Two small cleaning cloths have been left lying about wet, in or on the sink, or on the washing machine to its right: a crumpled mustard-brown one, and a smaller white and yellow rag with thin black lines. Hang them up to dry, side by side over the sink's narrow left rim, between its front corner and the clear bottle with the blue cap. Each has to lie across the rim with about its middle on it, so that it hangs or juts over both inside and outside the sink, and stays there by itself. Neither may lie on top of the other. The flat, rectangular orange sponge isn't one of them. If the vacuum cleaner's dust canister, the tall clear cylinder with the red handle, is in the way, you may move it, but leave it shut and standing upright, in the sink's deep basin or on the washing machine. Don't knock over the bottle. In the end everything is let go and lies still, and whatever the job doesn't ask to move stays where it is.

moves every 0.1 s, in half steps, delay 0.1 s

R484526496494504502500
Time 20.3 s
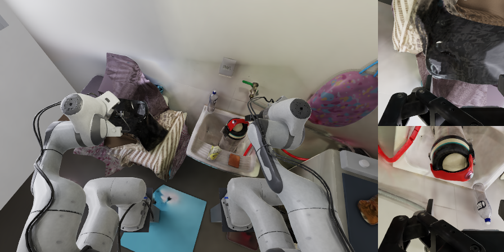C559 R592687371500589545400499500088e577638223 L415684373503589546400503500087e424639224

R469552492486508502500
R454572490480510503500
R445582490478512504500
R442584491476512504500
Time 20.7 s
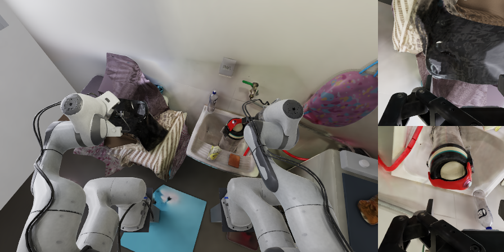C559 R588694370501592540400499504088e576637225 L415684373503589546400503500087e424639224

R442584493477512506500
R443584495479514506500
R443584495479514506500
R443584497479514506500
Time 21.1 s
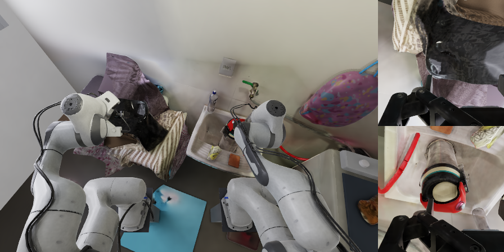C559 R581707368501596529400498509088e576632230 L415684373503589546400503500087e424639224

R441584497479514506500
R441586497479514506500
R441586497479514506500
R441586497479514506500
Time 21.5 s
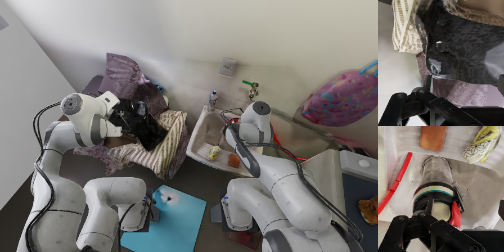C559 R573719366501598518401498516088e576626238 L415684373503589546400503500087e424639224

R439586498479514506500
R439588498479514506500
R439588498476514504500
R439588498476514504500
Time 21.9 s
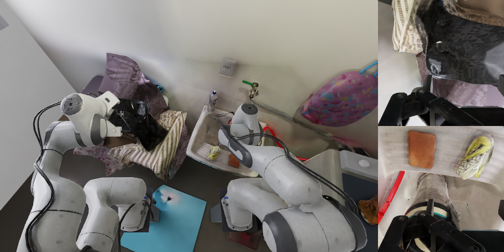C559 R566732364500600507402498522088e576619250 L415684373503589546400503500087e424639224

R440580502479514506500
R450560507483510505500
R455550508485510504500
R459542509486510504500
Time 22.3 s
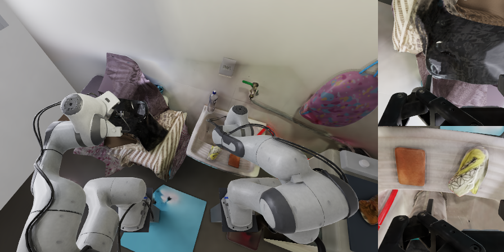C559 R560743362498600497404499527088e575614264 L415684373503589546400503500087e424639224

R460538507489510505500
R464534506491508505500
R469528507493506504500
R471522508495506504500
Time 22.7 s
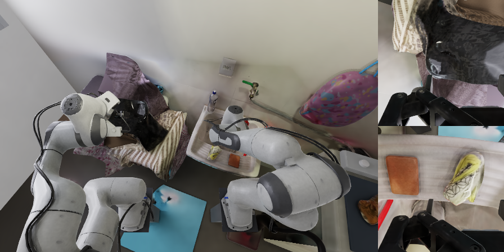C559 R556749362497600491405500530088e575612274 L415684373503589546400503500087e424639224

R473518507495506504500
R475516507497506503500
R475516507496506501500
R475516507496506501500
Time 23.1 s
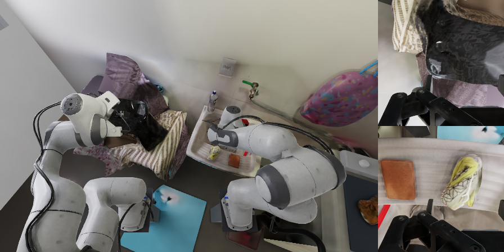C559 R554752361496599488405500531088e574612279 L415684373503589546400503500087e424639224

R479510506497506503500
R481506507
R486502508
R488500508
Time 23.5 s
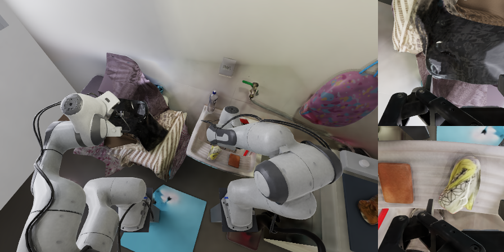C559 R553754361496599486405501532088e574612282 L415684373503589546400503500087e424639224

R488498508
R488498508
R489498507
R493500504
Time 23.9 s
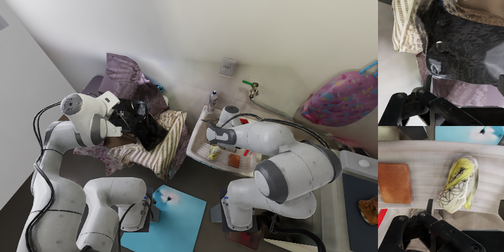C559 R552754362495599487406500533088e574612282 L415684373503589546400503500087e424639224

R496500501
hold
hold
hold
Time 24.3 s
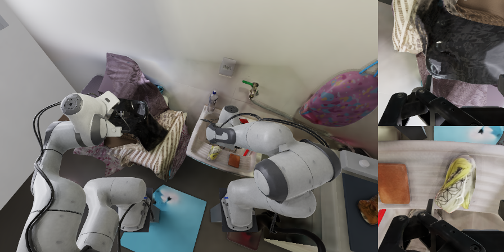C559 R551754362495599487406499534088e574612283 L415684373503589546400503500087e424639224

R497530497
R494560493499504498500
R495576489
R495594483
R497600482498504499500
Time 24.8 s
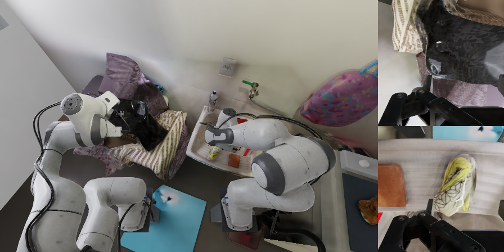C559 R550760362495599488406499535088e573612290 L415684373503589546400503500087e424639224

R498594484
R500582485
R501568487
R504554491
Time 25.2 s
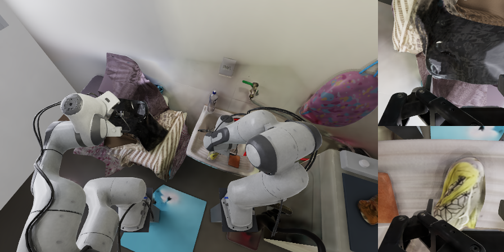C559 R549773360494599487407499538088e572615304 L415684373503589546400503500087e424639224

R504542493
R505526496499496498460
R504514499501496498460
R505506503501496498460
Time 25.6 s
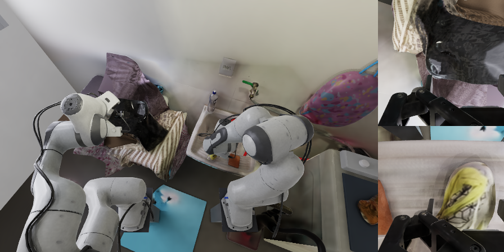C559 R549780359494599487407500538081e571617311 L415684373503589546400503500087e424639224

R507500502501498498460
R507498502501498498460
R507498502501496498460
R507498502499498498460
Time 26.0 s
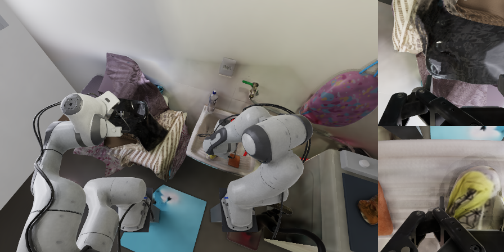C559 R548780359495599487407500538060e571617312 L415684373503589546400503500087e424639224

R506500500500498500460
R506498500
hold
hold
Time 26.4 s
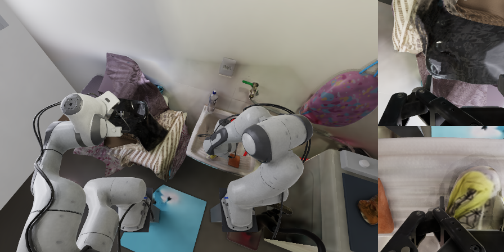C559 R549780359495599487407500537060e572617312 L415684373503589546400503500087e424639224

hold
R502474501
R504448505
R501402504
R498362501
R482358503501508498490
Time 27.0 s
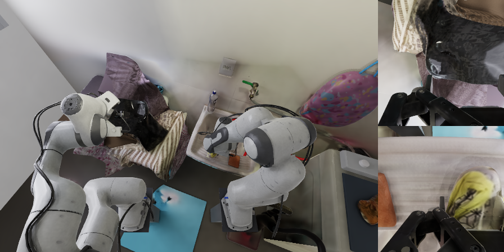C559 R549775360495599486407501536060e572615306 L415684373503589546400503500087e424639224

R466368505503516497490
R459408501505530495490
R458442499504544493490
R460470498504552491490
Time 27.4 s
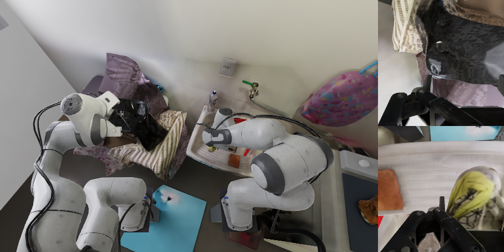C559 R546757363497599489410502543060e572612288 L415684373503589546400503500087e424639224

R461486500502554491490
R458492505501556489490
R458494512501556489490
R457500518501556489490
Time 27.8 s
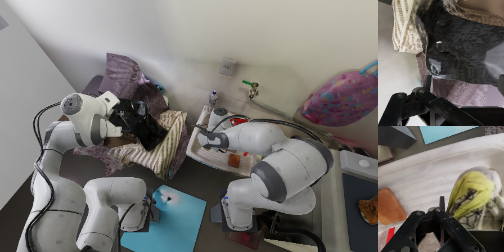C559 R540755364499600493424504565059e571612285 L415684373503589546400503500087e424639224

R458506522501556489460
R457512524501556487460
R455514525501556487460
R451516526501556489460
